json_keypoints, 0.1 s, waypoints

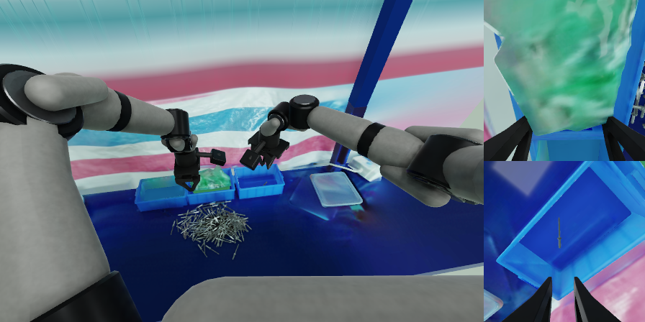R 565 -15 92, 0 0 -100, 60 80 0, 18. L 533 213 53, -1 0 -100, -99 -12 0, 60. Base. Camera 63 62 618, 70 0 -71, -1 -100 0
{"right": {"points": [565.0, -15.2, 211.9, 553.4, -30.0, 91.9, 576.4, 0.6, 92.0]}, "left": {"points": [533.8, 212.9, 172.9, 493.6, 208.5, 53.1, 572.6, 218.0, 52.7]}, "base": [0.0, 0.0, 0.000]}

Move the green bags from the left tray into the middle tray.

{"right": {"points": [564.3, -17.2, 211.9, 553.6, -31.2, 91.6, 577.1, 0.0, 92.3]}, "left": {"points": [533.1, 212.4, 170.9, 493.9, 207.0, 51.6, 568.2, 216.0, 50.2]}, "base": [-0.2, 0.1, -0.001]}
